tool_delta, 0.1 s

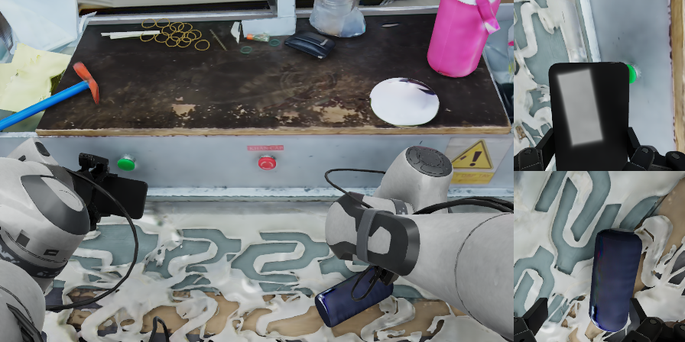R 142 883 437, -19 98 3, 52 12 -84, 88. L -350 727 525, 15 83 54, 21 -56 80, 74. Camera 1031, -6 79 61, 100 8 0

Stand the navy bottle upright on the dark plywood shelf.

R510513511492497509501 L460565453477492506460
